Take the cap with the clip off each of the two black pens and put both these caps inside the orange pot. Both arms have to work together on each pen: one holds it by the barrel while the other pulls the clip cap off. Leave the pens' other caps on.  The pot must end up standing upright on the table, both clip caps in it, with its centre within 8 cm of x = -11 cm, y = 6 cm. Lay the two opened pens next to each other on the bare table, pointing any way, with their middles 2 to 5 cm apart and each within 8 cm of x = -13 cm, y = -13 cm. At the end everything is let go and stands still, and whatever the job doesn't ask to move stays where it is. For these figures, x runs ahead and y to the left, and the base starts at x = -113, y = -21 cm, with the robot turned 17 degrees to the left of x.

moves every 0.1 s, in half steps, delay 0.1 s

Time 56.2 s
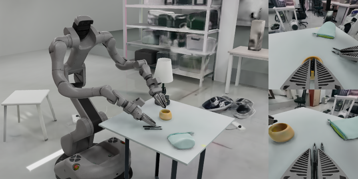C520 R535703639578562501502500400020e388646657 L556687679542563434416500446011e478629804 E500533

R494484497
R496486496
R496490496
R494492494
R494490494 L500498500
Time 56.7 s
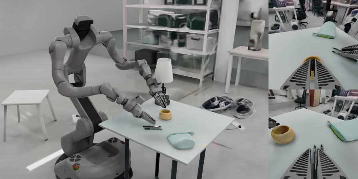C520 R535699640578562501502500400020e388646657 L556687679542563434415500447011e478628804 E500533

R494490494
R496492496
R496494496
R496494496
R494494494 L501500501
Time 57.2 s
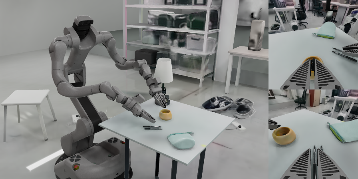C520 R534697640578562501502500400020e387646656 L556687679542563434415500447011e478628805 E500533

R494496494
R496496496
R496498496
R496496496
R496496496
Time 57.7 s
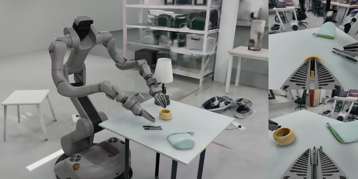C520 R534696640578562501502500400020e387646656 L556686679542563434415500447011e478628805 E500533

R496496496 L500502503
R496496496
R496496496
R496498496
R496498496
